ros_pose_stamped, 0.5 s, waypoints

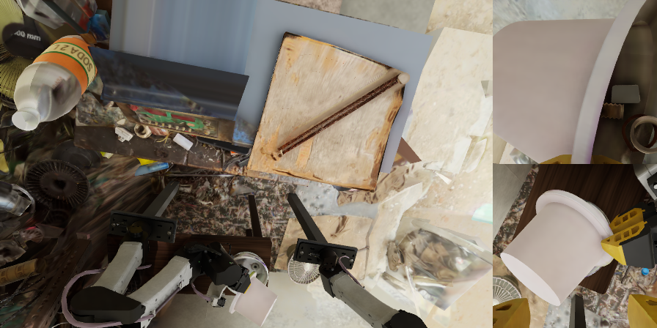R -122 -87 372, -23 38 -90, 86 51 0, 46. L -98 -36 182, -75 -60 -28, -23 63 -74, 8. Camera 446 83 907, -21 -8 -97, 18 -98 4
right_pose: {position: {x: -0.1218, y: -0.0871, z: 0.3717}, orientation: {x: -0.482, y: -0.846, z: -0.111, w: 0.198}}
right_gripper: {position: 0.0460}
left_pose: {position: {x: -0.0984, y: -0.0361, z: 0.1817}, orientation: {x: -0.082, y: -0.796, z: 0.420, w: 0.428}}
left_gripper: {position: 0.0075}

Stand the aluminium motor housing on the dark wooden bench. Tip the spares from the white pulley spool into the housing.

right_pose: {position: {x: -0.1218, y: -0.0869, z: 0.3715}, orientation: {x: -0.483, y: -0.846, z: -0.110, w: 0.198}}
right_gripper: {position: 0.0475}
left_pose: {position: {x: -0.0978, y: -0.0360, z: 0.1866}, orientation: {x: -0.147, y: -0.786, z: 0.471, w: 0.374}}
left_gripper: {position: 0.0000}
